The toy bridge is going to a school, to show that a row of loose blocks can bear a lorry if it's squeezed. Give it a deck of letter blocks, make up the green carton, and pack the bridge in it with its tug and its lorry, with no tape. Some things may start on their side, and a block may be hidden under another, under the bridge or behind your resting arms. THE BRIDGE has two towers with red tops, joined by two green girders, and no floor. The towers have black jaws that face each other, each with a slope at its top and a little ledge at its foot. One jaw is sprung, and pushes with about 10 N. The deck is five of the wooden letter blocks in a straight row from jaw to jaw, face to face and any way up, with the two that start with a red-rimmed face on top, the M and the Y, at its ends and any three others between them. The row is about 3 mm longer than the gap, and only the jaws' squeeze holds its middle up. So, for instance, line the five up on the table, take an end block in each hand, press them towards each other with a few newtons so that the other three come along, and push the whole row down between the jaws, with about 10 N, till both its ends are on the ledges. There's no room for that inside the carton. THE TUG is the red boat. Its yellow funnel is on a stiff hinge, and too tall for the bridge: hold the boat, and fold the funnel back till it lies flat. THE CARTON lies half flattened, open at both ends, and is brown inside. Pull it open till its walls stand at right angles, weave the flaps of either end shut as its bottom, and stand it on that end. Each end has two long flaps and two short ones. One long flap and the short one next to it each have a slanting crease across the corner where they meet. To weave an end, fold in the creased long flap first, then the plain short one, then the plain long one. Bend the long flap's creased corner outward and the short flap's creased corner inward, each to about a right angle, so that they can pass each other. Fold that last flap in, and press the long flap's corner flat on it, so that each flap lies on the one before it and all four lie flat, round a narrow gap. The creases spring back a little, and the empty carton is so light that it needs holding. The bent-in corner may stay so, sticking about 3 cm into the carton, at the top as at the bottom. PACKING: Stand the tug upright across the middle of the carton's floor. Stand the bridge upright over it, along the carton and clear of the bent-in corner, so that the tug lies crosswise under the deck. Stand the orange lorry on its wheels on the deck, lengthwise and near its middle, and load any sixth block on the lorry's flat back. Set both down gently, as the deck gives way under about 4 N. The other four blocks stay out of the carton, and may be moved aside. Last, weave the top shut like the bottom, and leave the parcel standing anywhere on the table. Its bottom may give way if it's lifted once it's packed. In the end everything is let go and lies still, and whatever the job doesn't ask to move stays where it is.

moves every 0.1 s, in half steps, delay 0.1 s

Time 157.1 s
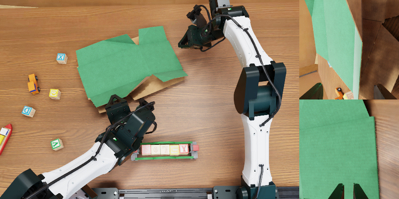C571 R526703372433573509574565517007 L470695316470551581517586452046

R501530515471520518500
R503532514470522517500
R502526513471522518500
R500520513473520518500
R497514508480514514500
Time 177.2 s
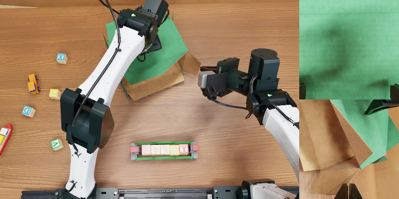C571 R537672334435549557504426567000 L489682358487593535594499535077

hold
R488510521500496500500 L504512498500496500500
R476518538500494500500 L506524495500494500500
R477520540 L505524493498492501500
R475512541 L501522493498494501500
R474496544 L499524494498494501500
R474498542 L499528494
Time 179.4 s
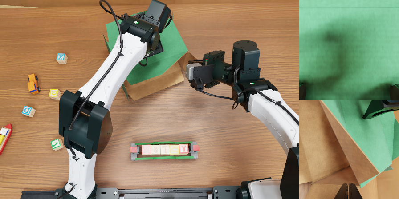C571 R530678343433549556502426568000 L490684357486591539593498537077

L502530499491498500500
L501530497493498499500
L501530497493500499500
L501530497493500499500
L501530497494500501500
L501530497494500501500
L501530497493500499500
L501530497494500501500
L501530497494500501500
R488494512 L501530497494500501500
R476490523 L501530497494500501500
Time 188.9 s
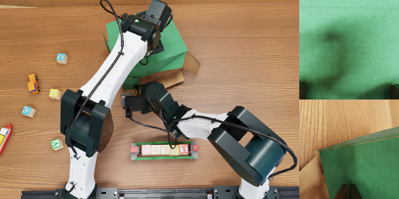C571 R485704333443550565505423564000 L490684357486591538592498538077

R515500481505500502500 L500530496493502499500
R529504455 L499530494492502502500
R526500458 L499530494492502502500
R526492476510496493500 L500530496491502500500
R525492483512492488500 L500530496491502500500
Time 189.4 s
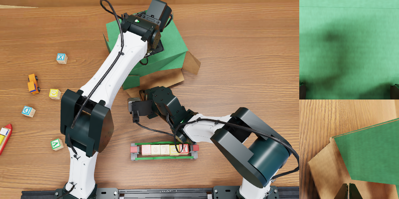C571 R491706328443551564504424565000 L490684357486591539592498538077

R529498486513490480500 L500530496491502500500
R518498491510492484500 L500530496491502500500
R517498494509492487500 L500530496491502500500
R517498494509492487500 L500530496492502502500
R516498492507492488500 L500530496492502502500
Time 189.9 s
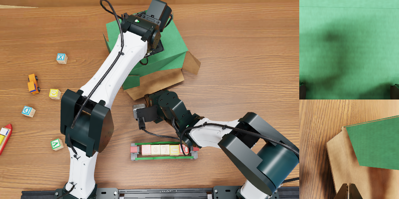C571 R495708325444555563491421561000 L490684357486591539592498538077

R513498494508492489500 L500530496491502500500
R511498495509494491500 L500530496491502500500
R513500494508494489500 L500530496491502500500
R511496495508494489500 L500530496491502500500
R507492501506496495500 L500530496492502502500
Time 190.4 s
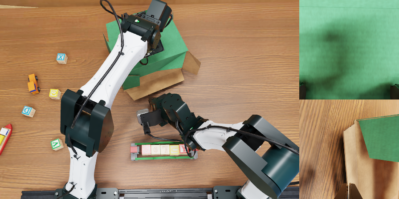C571 R498709322445557561482421558000 L490684357486591539592498538077

R504492503505498497500 L500530496491502500500
R502494504 L500530496491502500500
R499494503 L500530496491502500500
R497494504 L500530496491502500500
R499494503 L500530496491502500500
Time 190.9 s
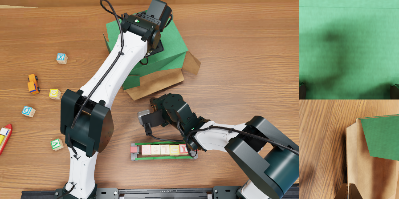C571 R499709322445557561480420557000 L490684357486591539592498538077

R499494503 L500530496492502502500
R499494503 L500530496492502502500
R499496503 L499530494491502500500
R499496503 L500530496491502500500
L499530494491502500500
L500530496491502500500
L500530496492502502500
L499530494492502502500
L500530496491502500500
R514524506499500498500 L499530494491502500500
R528550511 L500530496492502502500
R545584511492500493500 L500530496492502502500
R540594496485498487500 L500530496491502500500
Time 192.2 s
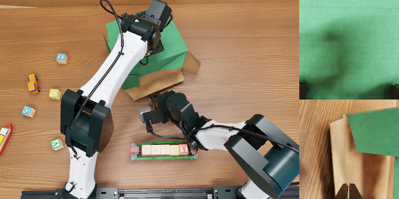C571 R502710326446553565484417553000 L490684357486591539592498538077

R510564506490496494500 L500530496491502500500
R480526523501494502500 L500530496491502500500
R476524532 L500530496491502500500
R477522536498496501500 L500530496491502500500
R482518536 L500530496491502500500
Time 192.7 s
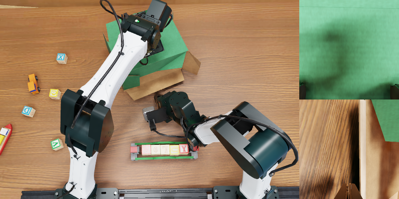C571 R502716329446554564482418554000 L490684357486591539592498538077

R483516537 L500530496491502500500
R486516527 L500530496492502502500
R489512519 L499530494491502500500
R485490520499498503500 L499530494491502500500
R482466527503498505500 L499530494491502500500
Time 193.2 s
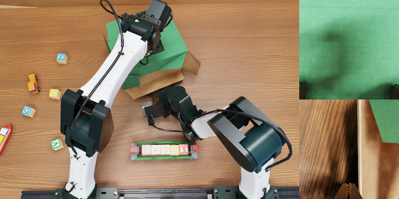C571 R501717333446555564481418555000 L490684357486591539592498538077

R476448538504498505500 L499530494491502500500
R474432548505498506500 L500530496491502500500
R472440556505498506500 L499530494491502500500
R472464556503498505500 L499530494491502500500
R475478550 L499530494491502500500
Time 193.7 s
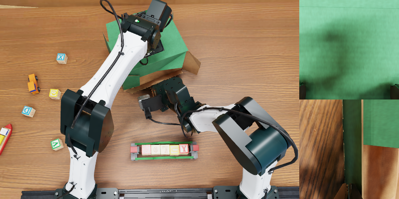C571 R499712338447557562480420557000 L490684357486591539592498538077

R474482551 L499530494491502500500
R495478518 L499530494491502500500
R515474486 L499530494491502500500
R535468458 L499530494491502500500
R530474461 L499530494491502500500
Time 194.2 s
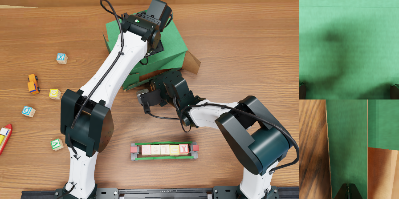C571 R500708338447556563481419556000 L490684357486591539592498539077

R543480475 L499530494491502500500
R562488485497498499500 L499530494491502500500
R559492489 L499530494491502500500
R558488487497494499500 L499530494491502500500
R563490483495492498500 L499530494491502500500
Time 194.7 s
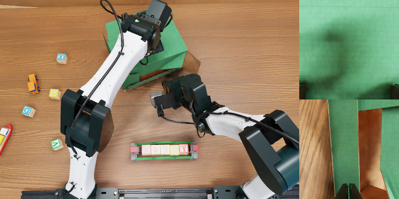C571 R511702336448555565483418555000 L490684357486591539592498539077

R554494483495492498500 L499530494491502500500
R551470509503492501500 L499530494491502500500
R557454530506490504500 L499530494491502500500
R570454535505492502500 L499530494491502500500
R564452536506490504500 L499530494491502500500
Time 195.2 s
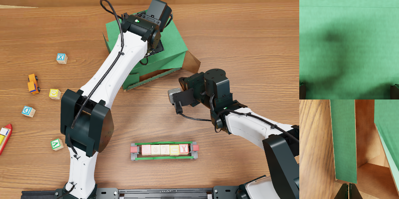C571 R528698339450556566483419556000 L490684357486591539592498539077

R540456527506488504500 L499530494491502500500
R518464509503502510500 L499530494491502500500
R503470492499516516500 L499530494491502500500
R506462495498530523500 L499530494491502500500
R517464498493542528500 L499530494491502500500
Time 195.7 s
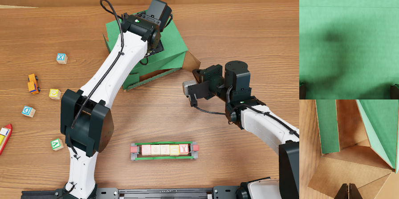C571 R535691341450551570487416553000 L490684357486591539592498539077

R521462506492548529500 L499530494491502500500
R526458512493552530500 L499530494491502500500
R530462512491554531500 L499530494491502500500
R534468510491554531500 L499530494491502500500
R524482508491540522500 L499530494491502500500
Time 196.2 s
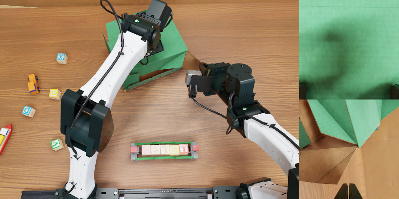C571 R540680342466544583518416552000 L490684357486591539592498539077

R514492506494526516500 L499530494491502500500
R504500505494514510500 L499530494491502500500
R497500504496508506500 L499530494491502500500
R495500503496504506500 L499530494491502500500
R493498504 L501530493491502500500
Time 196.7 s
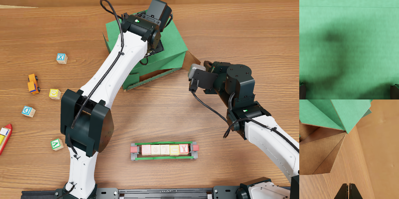C571 R542679343472544585528419551000 L490684357486591539592498539077

R495498503 L499530494491502500500
R495496504 L499530494491502500500
R496494506 L499530494491502500500
R496494506 L499530494491502500500
R498496505 L499530494491502500500
